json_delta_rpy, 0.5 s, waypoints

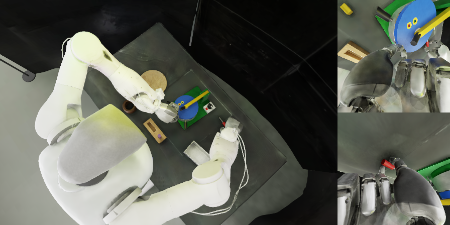R 587 -227 14, 7 -1 -100, -99 9 -7, 27, tips -49 -78 198, -46 -112 197, -27 -77 97, -7 -79 92, 11 -87 82. L 393 11 124, 60 -8 -79, 12 -97 19, 0, tips -40 89 188, -43 95 187, -27 78 99, -5 79 94, 13 85 84. Camera 222 -158 1119, 14 19 -97, 75 -66 -2

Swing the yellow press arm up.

{"right": {"position": {"x": 0.0, "y": -0.1, "z": 0.0}, "rotation": {"roll": -0.1, "pitch": 0.0, "yaw": 0.0}, "grip": 0.31, "thumb": {"thumb_x": 0.4, "thumb_y": -0.9, "thumb_z": -0.3}, "index": {"index_x": 0.0, "index_y": 0.1, "index_z": 0.0}}, "left": {"position": {"x": 30.8, "y": -6.5, "z": -7.6}, "thumb": {"thumb_x": 0.0, "thumb_y": -0.1, "thumb_z": 0.1}, "index": {"index_x": 0.0, "index_y": -0.1, "index_z": 0.0}}}
